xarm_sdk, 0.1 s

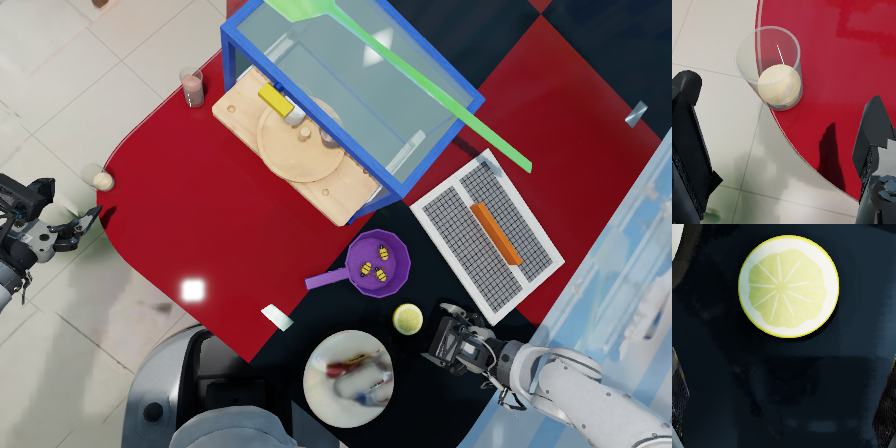R 173 -366 76, 24 48 -85, 89 -46 0, 92. L 417 264 82, 76 -44 -48, -51 -86 0, 66. Camera 297 3 846, 10 -22 -97, -2 -97 22
right.set_servo_cartesian([172.7, -365.8, 76.4, 180.0, -32.3, 62.8])
right.set_gripper_position(646)
left.set_servo_cartesian([417.0, 263.5, 81.8, -179.7, -61.2, -30.7])
left.set_gripper_position(465)

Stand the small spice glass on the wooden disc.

right.set_servo_cartesian([172.6, -365.7, 76.4, 180.0, -32.3, 62.8])
left.set_servo_cartesian([417.6, 264.3, 81.8, -179.6, -61.2, -30.8])
